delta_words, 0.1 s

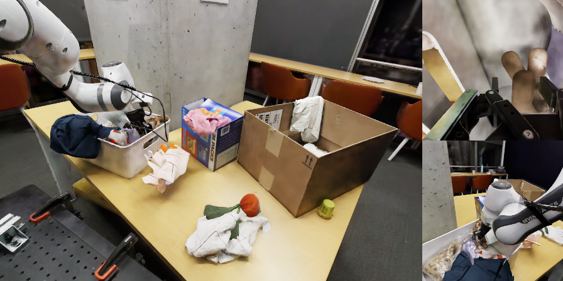R -257 510 851, 19 95 23, -76 0 64, 56. Camera 606, 4 51 86, 100 -7 0

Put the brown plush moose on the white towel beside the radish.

R right 0 close 3
